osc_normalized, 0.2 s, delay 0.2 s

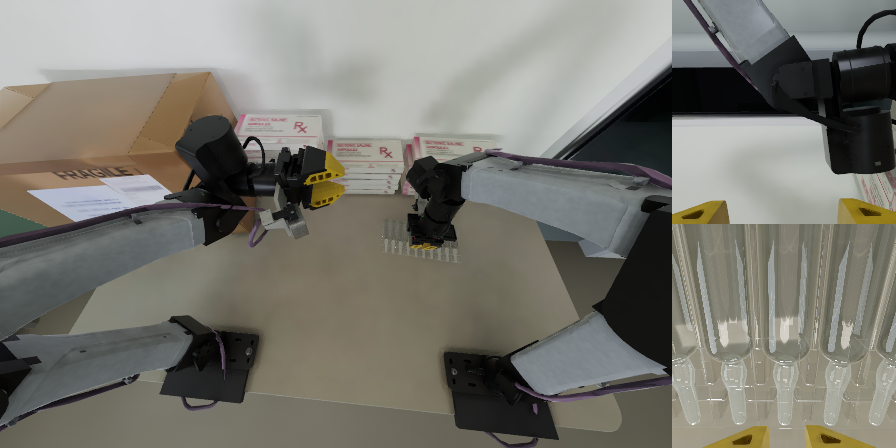R 274 -176 44, -13 0 -99, -5 -100 1, 13. L 276 34 287, 3 -100 -1, -2 0 -100, 39. Camera 51 9 555, 47 7 -88, 8 -100 -4

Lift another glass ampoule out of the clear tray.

[0.006, 0.000, -0.033, 0.000, 0.000, 0.000, 0.72, 0.000, 0.000, 0.000, 0.000, 0.000, 0.000, 0.16]
